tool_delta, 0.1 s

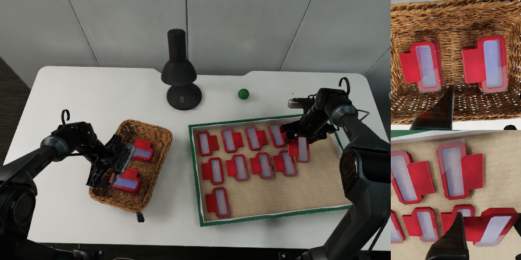R 356 790 378, -3 100 -5, 100 3 -1, 70. L -239 784 269, 17 98 -5, -35 1 -94, 89. Camera 889, 1 89 46, 100 -1 0

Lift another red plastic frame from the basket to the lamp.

R480535505497489488489 L501507504498502498501
